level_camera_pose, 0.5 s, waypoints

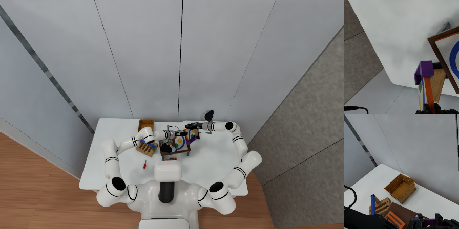R 104 1115 647, -72 59 37, 65 37 67, 26. L 87 1128 595, 68 63 38, -73 57 38, 11. Camera 1384, 0 83 55, 100 1 0
R526779412428559537565537567026 L522782399568563538427557538011

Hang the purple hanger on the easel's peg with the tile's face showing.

R526779412428559537565537567000 L522784396569563535428558538000
